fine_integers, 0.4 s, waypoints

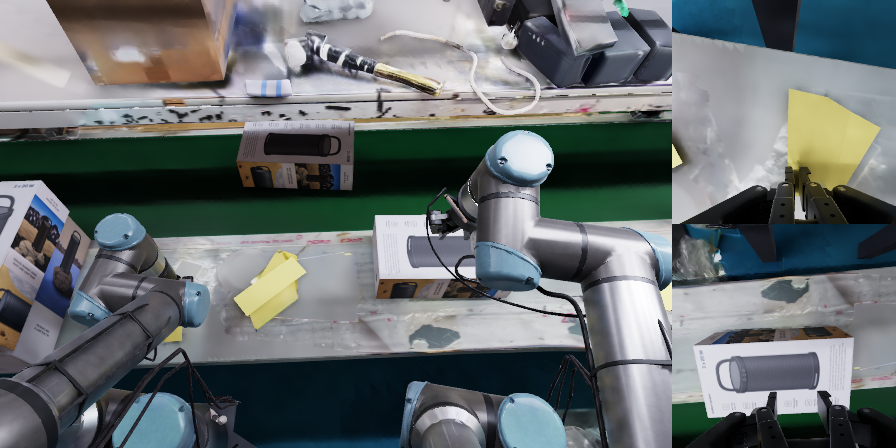R 340 -220 291, 26 1 -97, 0 100 1, 44. L 303 397 45, 0 -1 -100, -21 98 -1, 8. Camera -96 10 972, 56 0 -83, 0 -100 0
33967,-21998,29125,50,28802,93,4411,30341,39721,4526,-3330,31207,-97,807

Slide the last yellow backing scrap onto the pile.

33986,-22003,29120,61,28792,99,4333,37452,24239,5222,1438,31366,-75,3
